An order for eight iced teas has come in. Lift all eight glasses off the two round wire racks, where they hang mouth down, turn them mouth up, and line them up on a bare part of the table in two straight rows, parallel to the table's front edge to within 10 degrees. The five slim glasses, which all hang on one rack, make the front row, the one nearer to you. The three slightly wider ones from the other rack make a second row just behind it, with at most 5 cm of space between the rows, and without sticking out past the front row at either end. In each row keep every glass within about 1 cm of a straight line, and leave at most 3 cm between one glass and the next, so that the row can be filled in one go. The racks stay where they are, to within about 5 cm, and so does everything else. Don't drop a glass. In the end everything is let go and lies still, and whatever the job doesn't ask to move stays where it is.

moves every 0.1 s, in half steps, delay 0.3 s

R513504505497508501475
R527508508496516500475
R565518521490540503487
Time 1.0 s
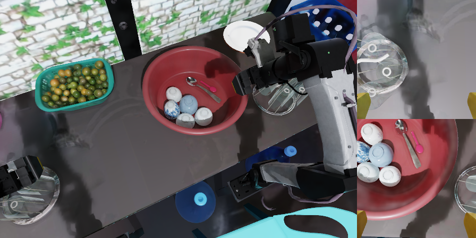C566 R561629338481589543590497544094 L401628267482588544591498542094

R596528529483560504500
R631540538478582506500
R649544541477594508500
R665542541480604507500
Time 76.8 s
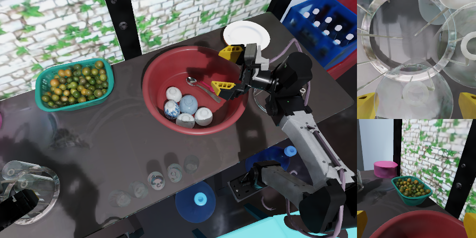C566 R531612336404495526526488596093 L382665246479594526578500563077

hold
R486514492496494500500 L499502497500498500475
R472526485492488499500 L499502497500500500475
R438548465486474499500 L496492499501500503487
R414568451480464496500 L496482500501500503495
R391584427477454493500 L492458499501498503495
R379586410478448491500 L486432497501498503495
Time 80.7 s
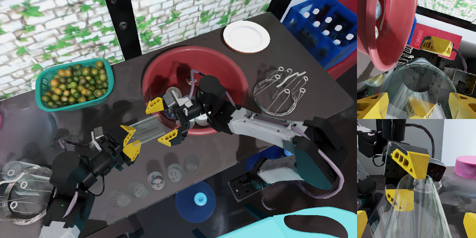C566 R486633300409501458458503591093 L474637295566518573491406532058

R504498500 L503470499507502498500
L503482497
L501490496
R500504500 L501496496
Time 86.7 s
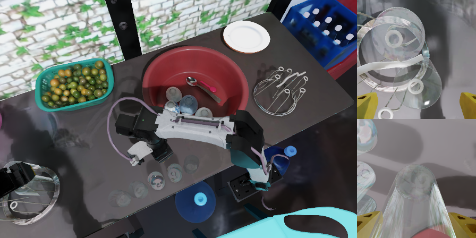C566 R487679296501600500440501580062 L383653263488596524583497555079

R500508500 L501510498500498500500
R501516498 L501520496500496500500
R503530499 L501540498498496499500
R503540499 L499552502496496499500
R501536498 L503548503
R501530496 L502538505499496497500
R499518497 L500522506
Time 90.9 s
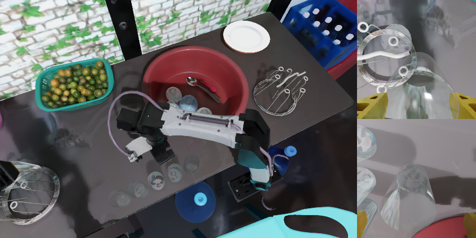C566 R484672299480598497451493587093 L393631267482586548576481562059

R507374483427518605500 L701470563566516380500
R520382476432496598500 L705476546546532372500
R531386469438480592500 L707482529527548369500
R541404462449466575500 L699496513504560375500
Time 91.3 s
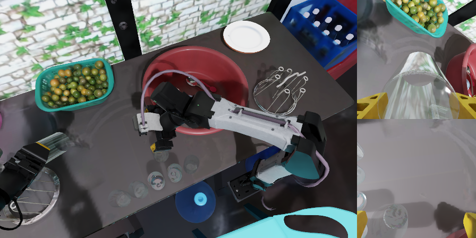C566 R479652305423563490480491598093 L418629283509556583558430541059

R548424459460456559500 L688508503485568385500
R546450460470458538500 L663514495474564408500
R542470465477462521500 L642520493467556429500
R527490474483472506500 L614504499473536455500
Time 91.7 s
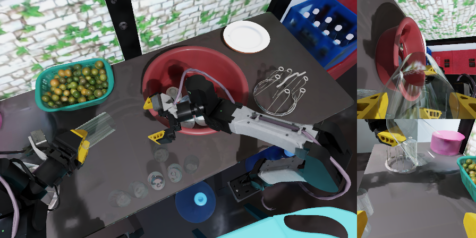C566 R481636305404513475474495597093 L448629292554521581517402514059

R518500486486482499500 L595488509483522472500
R513502490490488498500 L565490510491508486500
R509500493494492498500 L542492514497500492500
R507502494496496499500 L517488511
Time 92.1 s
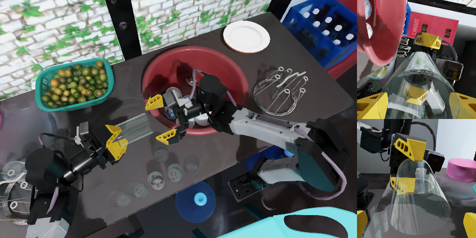C566 R485632301408501461461499592093 L470632294578511562493404526059

R507500498 L505484508
R507500498 L499482504504496500500
R506498500 L500480500506498500500
R506498500 L501480498506500500500
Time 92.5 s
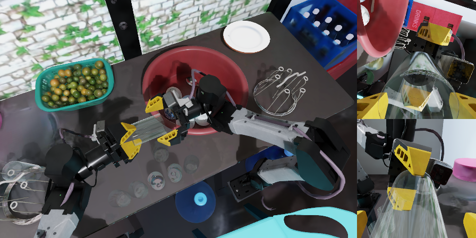C566 R485632300409501459459500591093 L475634295578512561491405530059

R504498500 L503480497506500500500
R504498500 L503480497506502500500
R504496501 L501480498506502500500
R504496501 L501480498506500500500
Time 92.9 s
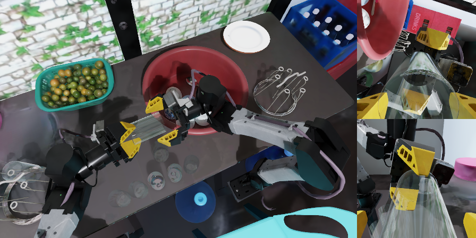C566 R486632300409501458458501591093 L474634296577512562490405530059

R502494501 L501480498506500500500
R501494498 L501480498506500500500
R501496498 L501482498506500500500
R501496498 L501488498
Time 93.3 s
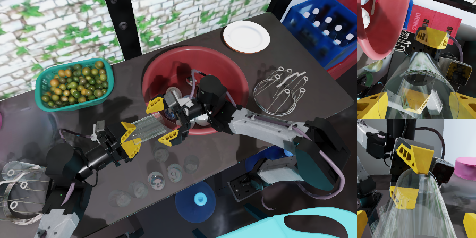C566 R486632300409501458458502591093 L475634296577512562490405530059

R501496498 L501494498
R501496498
R501496498
R501496498
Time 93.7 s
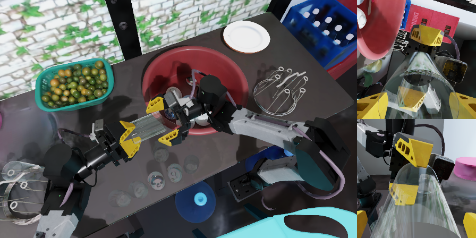C566 R486632300409501458458502591093 L475632296577510563490404528059

hold
hold
hold
hold
R500500500500500500460
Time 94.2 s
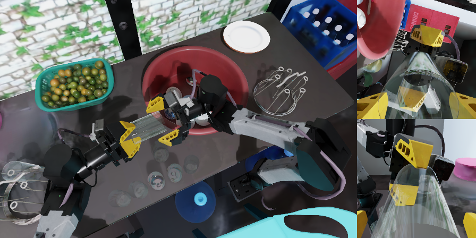C566 R486632300409500458458501591094 L475632296577510562490404528059

R500500500500500500460
R500500500500500500480
R500500500500500500492
R500500500500500500492
R500500500500500500492
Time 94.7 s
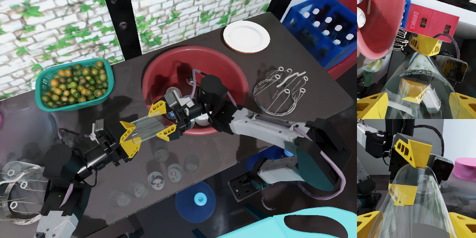C566 R486632300409500458458501591062 L475632295578510562490404528059

L500500500500500500526
L500500500500500500526
L500506500498500499516
L499516502
L499518502494500500500
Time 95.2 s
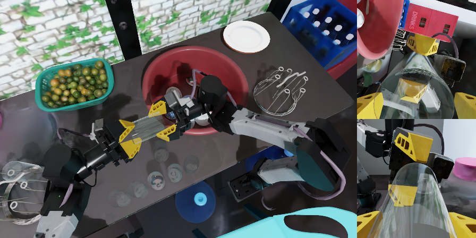C566 R486632300409501458458502591062 L475630295578509562490404525083

L499520502494500500500
L481512493
L463508484497500501500
R491492496501502498490 L432500476502492507500
R483486495501504496490 L411492470508488514500
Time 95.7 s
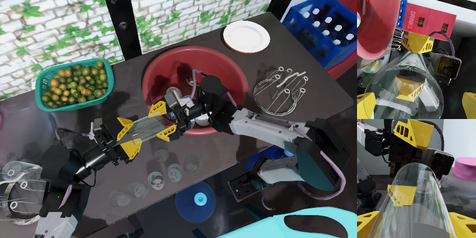C566 R486632300409501458458502591062 L475629295578508562490404525084

R465490495503510486490 L390492479509476531500
R448486497510516480490 L379490491513466548500
R431498495522522466490 L356490502515460572500
R422510497535524454490 L330492507512456591500
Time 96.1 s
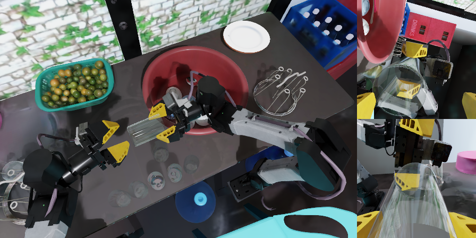C566 R485636299409506458459512590062 L461631292570516569492405530084

R420526495552516445490 L310502503502462606491
R421542499561508438490 L301514499490470614491
R432560499572496431490 L299530488472486616495
R439564496579484430490 L297538475458498614500
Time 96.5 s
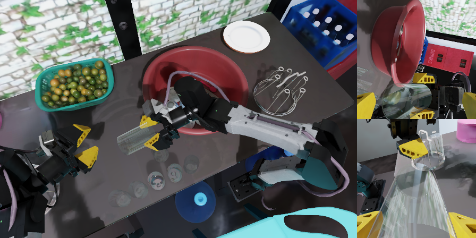C566 R476639293414538465470520593062 L437631290544540581516408536081

R450566496584466428490 L298542462445514607500
R459568495585454426490 L298546451434524599500
R471582504575450435490 L306552441425538582500
R480596512564450441490 L314554432417548569500
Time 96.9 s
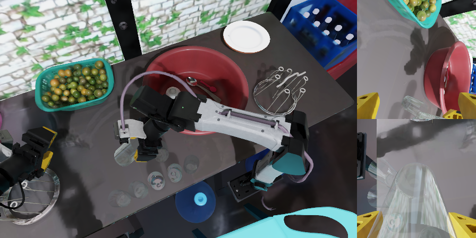C566 R470651286448582476468507594062 L408635287511571569553437557076

R500612522542462448490 L343552434425550550500
R511622528526474454490 L369548440434548537500
R511598526514484469490 L413550453451536522500
R512570520508490480490 L442558467465526512500
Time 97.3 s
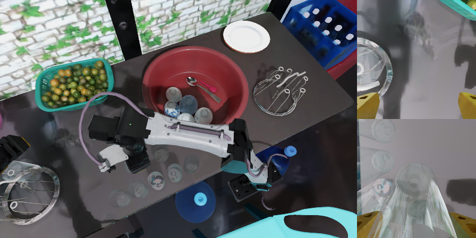C566 R468665284487599495445497584062 L381642279495594534578482560076

R512542513505494487490 L473554476477516504500
R510528513504496491490 L486548486484508498500
R505524510503496493490 L492544486487504495500
R505522508501496492490 L494538487490500494500
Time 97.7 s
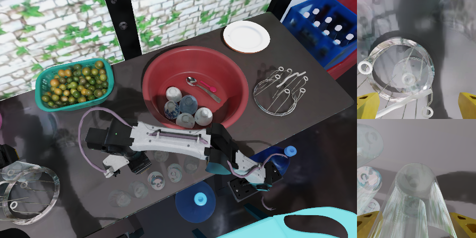C566 R469676286499600499441500581062 L371648275490598518588500548076

R505522508501496492490 L495534490491500495500
R503522508500496494490 L495530490491500495500
R503522508502498494490 L495530490491500495500
R505522508503498493490 L496528488492498493500
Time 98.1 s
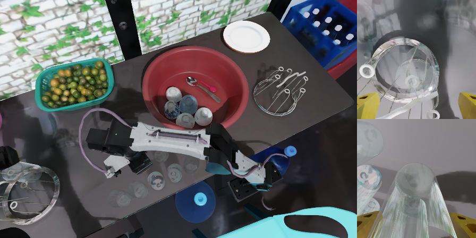C566 R470676286499600499441500580062 L371650275490598516588501547076

R503522508501498492490 L497526490492498493500
R504518506500498494490 L497516492495498496500
R500508504 L498506493
R499494502 L500500496
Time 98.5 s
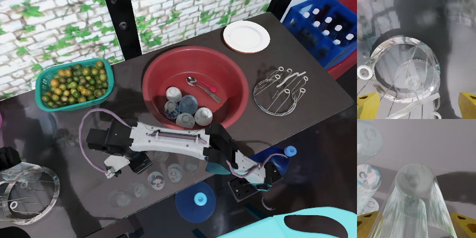C566 R470678287500600500440500580062 L371653274492599514589501546076

R501492498
R498492499
R498492499
R498492499
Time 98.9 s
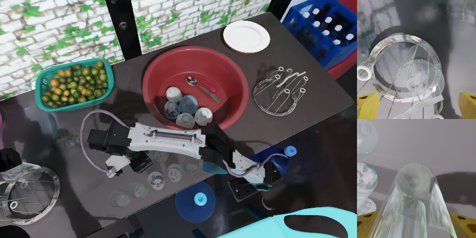C566 R470680287503600500440502580062 L370654273493599512588501547076

R498492499
R498492499
R498494499
R498494499
R498494499
R501502498 L502510501498500499500
R503512499 L502522501497500497500
R507524498 L503544503496500494500
R510530497 L503558508496500494500
R510522497 L505556510496500494500
R508512497 L507548509496500494500
R505504498 L503530510
R503506499 L500516506
